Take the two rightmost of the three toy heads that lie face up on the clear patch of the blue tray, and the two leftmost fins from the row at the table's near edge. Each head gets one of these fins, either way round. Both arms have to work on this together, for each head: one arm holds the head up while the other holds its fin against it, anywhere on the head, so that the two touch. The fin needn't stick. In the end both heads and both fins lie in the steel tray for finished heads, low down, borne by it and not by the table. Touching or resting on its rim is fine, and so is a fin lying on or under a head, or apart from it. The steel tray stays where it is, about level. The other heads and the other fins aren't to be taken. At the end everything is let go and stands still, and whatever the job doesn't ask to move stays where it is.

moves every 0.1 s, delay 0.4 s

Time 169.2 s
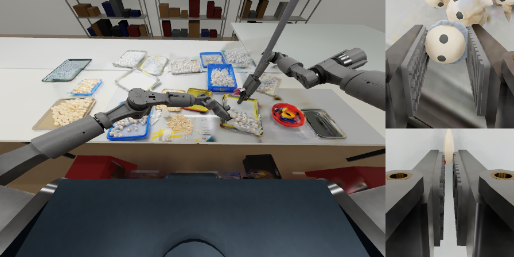C557 R587651409485599497485500599004e603554339 L563651372567571522532500405023e450564318 E500557

hold
hold
R500501500500500499515 L500501501500500500514
R500501500500500499515 L500501500500500500514
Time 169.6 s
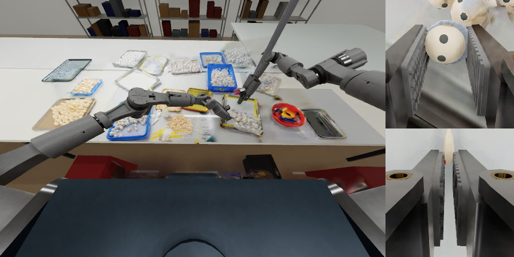C557 R587651409485599497485501599004e603554339 L563651372567571522532500405023e450564318 E500557

R499501500500500500514 L500501500500500500512
R500501500500500500506 L500501500500500500505
hold
hold
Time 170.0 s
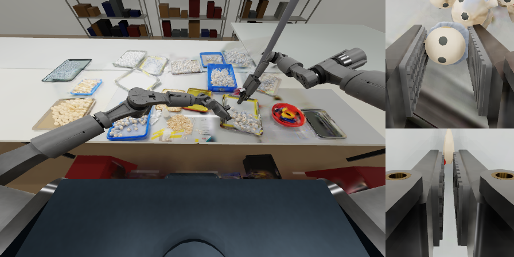C557 R587651409486599497484501599009e603554339 L563651372567571522532500405027e450564318 E500557

hold
R500488500 L500488500
R500476500 L500476500
R497468497 L497466495
R490463492 L493461490
R479466484 L486462478
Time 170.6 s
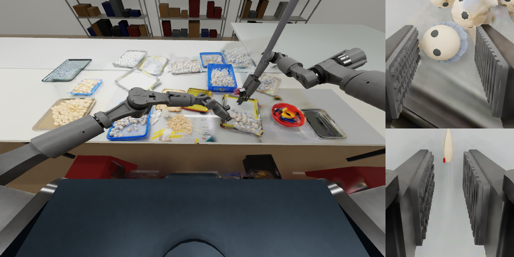C557 R587650408486599497484501599016e604554339 L563650372567571522532499405034e450561319 E500557

R469468478 L481464468
R481483485497521499500 L484481482502501502500
R496497496494543499500 L495493501503500502500
R501502500493549499500 L499500502
